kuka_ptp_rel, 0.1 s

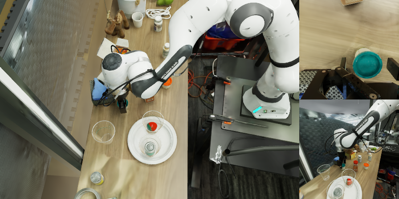R joints -9 38 29 -100 -24 131 9, 629 187 50, -2 -1 -100, -36 93 -1, 72. Camera 406 638 1105, 9 -42 -90, -98 -22 0

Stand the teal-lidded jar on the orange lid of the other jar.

GRIP(72.0)
